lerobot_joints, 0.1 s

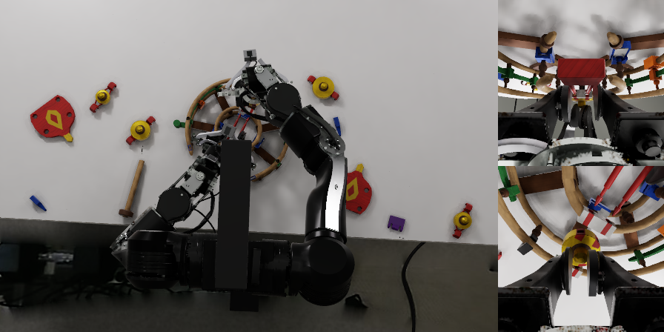R joints 59 0 -69 45 64 -28 -69, 408 1 90, 18 2 -98, -13 99 0, 16. L joints -5 -19 41 98 -17 15 35, 314 37 73, 73 -30 -62, 37 93 -1, 27. Camera 10 -17 1560, 15 1 -99, 7 -100 0
{"right_j1.pos": 59.3, "right_j2.pos": -0.5, "right_j3.pos": -68.7, "right_j4.pos": 44.7, "right_j5.pos": 63.7, "right_j6.pos": -27.8, "right_j7.pos": -68.5, "right_grip.pos": 19, "left_j1.pos": -5.2, "left_j2.pos": -19.4, "left_j3.pos": 41.0, "left_j4.pos": 98.3, "left_j5.pos": -17.5, "left_j6.pos": 15.0, "left_j7.pos": 35.4, "left_grip.pos": 33}

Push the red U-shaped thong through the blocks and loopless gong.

{"right_j1.pos": 59.3, "right_j2.pos": -0.6, "right_j3.pos": -68.7, "right_j4.pos": 44.4, "right_j5.pos": 63.8, "right_j6.pos": -27.7, "right_j7.pos": -68.7, "right_grip.pos": 0, "left_j1.pos": -5.5, "left_j2.pos": -18.9, "left_j3.pos": 41.1, "left_j4.pos": 97.9, "left_j5.pos": -16.9, "left_j6.pos": 15.3, "left_j7.pos": 35.3, "left_grip.pos": 0}
